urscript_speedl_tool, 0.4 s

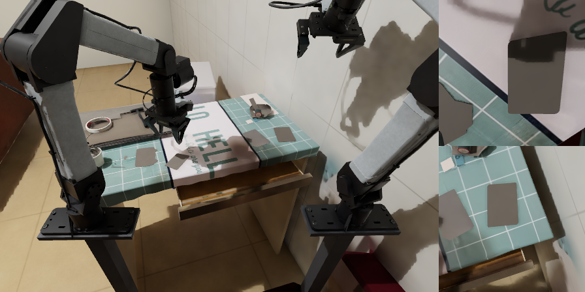R 254 192 634, -2 87 50, 100 1 3, 98. L -146 430 596, -1 100 3, 90 2 -44, 68. Camera 521, 0 62 79, 100 -1 0

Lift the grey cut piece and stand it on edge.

speedl(in_tool([0.000, 0.000, 0.000, 0.00, 0.00, 0.00]), a=5) # right
rq_move(0) # right
speedl(in_tool([0.007, 0.018, 0.021, -0.01, -0.04, 0.05]), a=5) # left
rq_move(81) # left
